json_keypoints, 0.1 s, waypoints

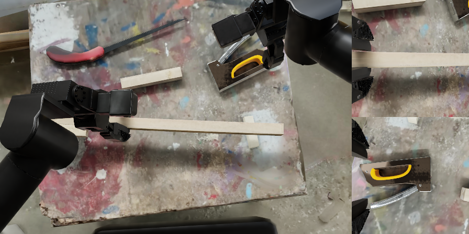R 542 -200 103, 0 0 -100, 95 32 0, 65. L 387 121 72, -4 -40 -91, -99 11 0, 25. Camera 200 16 1018, 20 -1 -98, -7 -100 0
{"right": {"points": [541.5, -199.2, 223.4, 501.8, -213.4, 103.4, 581.8, -186.2, 103.4]}, "left": {"points": [392.3, 169.7, 182.0, 364.6, 123.7, 72.3, 409.5, 118.7, 72.4]}}

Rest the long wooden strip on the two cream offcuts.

{"right": {"points": [542.2, -199.0, 223.7, 502.2, -213.7, 103.8, 582.7, -186.0, 103.7]}, "left": {"points": [391.9, 169.3, 159.2, 377.7, 122.0, 49.4, 397.6, 120.0, 49.5]}}
